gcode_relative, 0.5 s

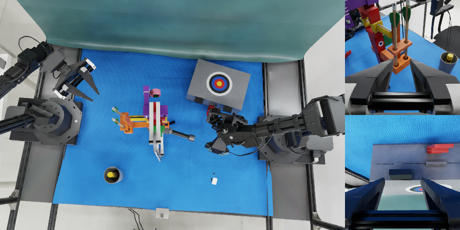R 79 -230 91, 61 -15 -78, 24 97 0, 52. L 47 248 287, -58 -78 -23, -79 61 -6, 23. Camera -195 -21 1047, 25 1 -97, 8 -100 1

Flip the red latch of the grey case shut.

T1 G91 G1 X-20.0 Y40.0 Z-27.7 A2.2 B10.3 C1.0 S51.9
T2 G91 G1 X0.0 Y0.0 Z0.0 A0.0 B0.0 C0.0 S23.6
